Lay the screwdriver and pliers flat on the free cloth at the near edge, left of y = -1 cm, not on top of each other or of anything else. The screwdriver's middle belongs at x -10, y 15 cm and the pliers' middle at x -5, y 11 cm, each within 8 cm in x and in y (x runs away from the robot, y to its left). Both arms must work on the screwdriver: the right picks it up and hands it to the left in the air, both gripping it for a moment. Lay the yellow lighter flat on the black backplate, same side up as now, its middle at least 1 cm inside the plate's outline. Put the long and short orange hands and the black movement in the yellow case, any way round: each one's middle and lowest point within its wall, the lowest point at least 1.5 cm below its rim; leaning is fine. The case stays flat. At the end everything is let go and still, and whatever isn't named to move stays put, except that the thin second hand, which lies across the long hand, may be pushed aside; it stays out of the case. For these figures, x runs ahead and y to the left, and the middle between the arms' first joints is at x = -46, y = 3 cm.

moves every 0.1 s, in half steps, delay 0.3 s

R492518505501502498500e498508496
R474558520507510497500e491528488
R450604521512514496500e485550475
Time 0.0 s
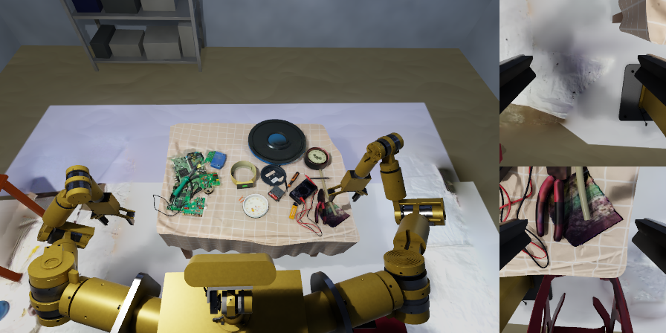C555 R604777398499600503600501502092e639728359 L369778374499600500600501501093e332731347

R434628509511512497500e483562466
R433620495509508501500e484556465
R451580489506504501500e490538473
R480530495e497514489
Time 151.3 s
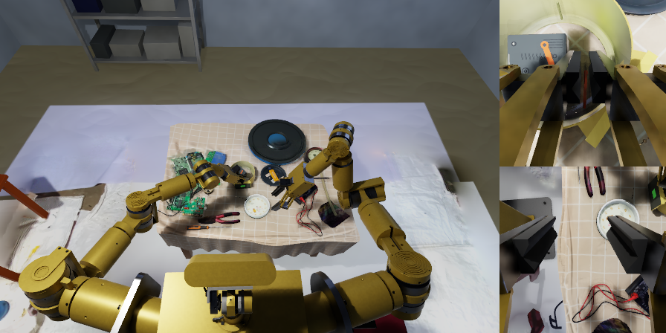C555 R525745382459591502506501600050e589719372 L499803446544582537564500423008e408715365

L501498498498500503500
Le514492497
L503498499
hold
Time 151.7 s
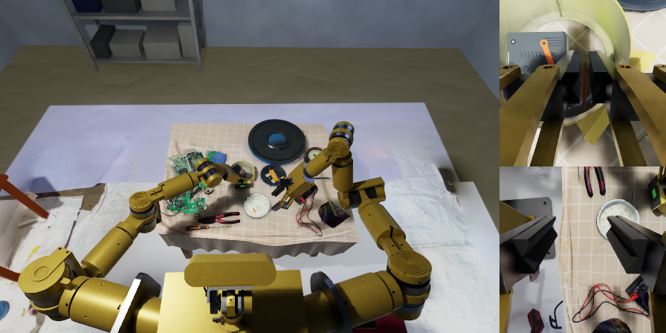C555 R525745382459591502506501600050e589719372 L498803446542583535564500423008e411714364

hold
hold
hold
hold
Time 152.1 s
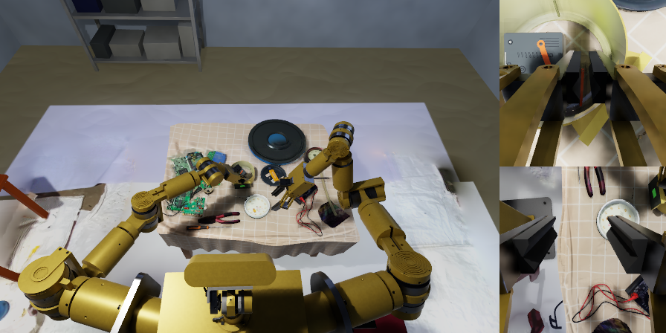C555 R525745382459591502506501600050e589719372 L499803445542583535564500423008e412713363

hold
hold
L500502500
hold
hold
hold
L500502500
L500504500498500499500
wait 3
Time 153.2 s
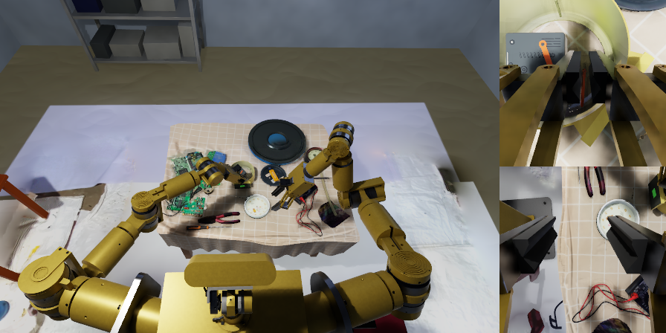C555 R525745382459591502506501600050e589719372 L498803446542583535564500423008e412713363

L500502500
hold
L500502500e495494504
L500502500e495494504
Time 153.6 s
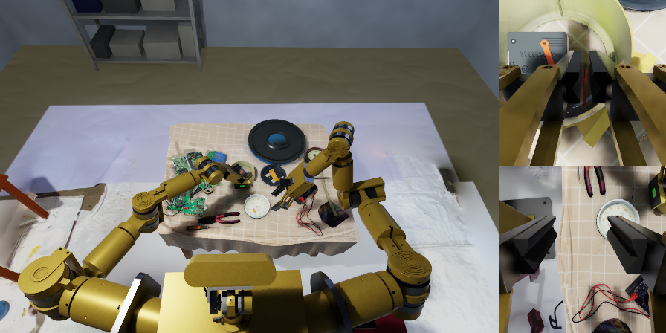C555 R525745382459591502506501600050e589719372 L498803446542583535564500423008e413713363

hold
hold
hold
hold
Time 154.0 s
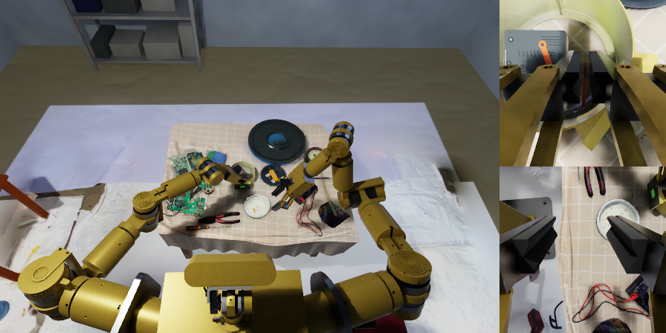C555 R525745382459591502506501600050e589719372 L499804446543584535564499423008e413712363

hold
hold
hold
L498502499498506499500
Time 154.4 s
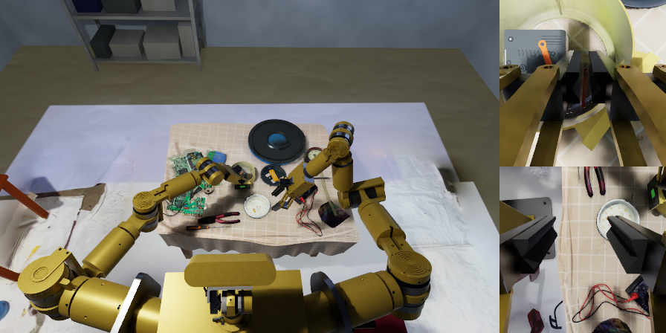C555 R525745382459591502506501600050e589719372 L499804445543584534564499423008e414712363

L498502499497512498500
L501500498497512498500
L506500494496512500500
L502500497496506500500
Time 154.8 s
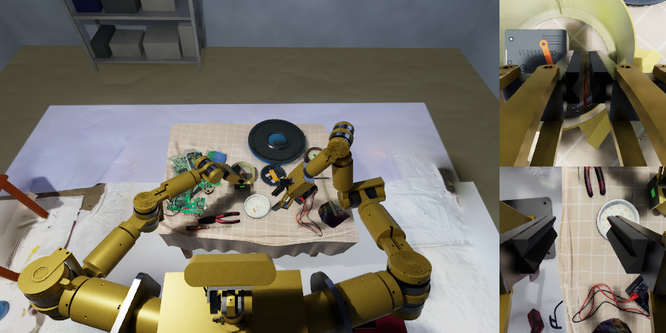C555 R525745382459591502506501600050e589719372 L497804446544584532560499420008e415712362

L503502499
hold
hold
hold
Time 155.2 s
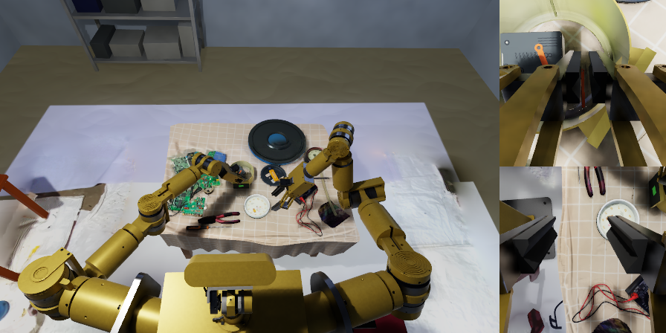C555 R525745382459591502506501600050e589719372 L498804446547583530556499417008e419712360

L500504500
L502504501
hold
L501504503
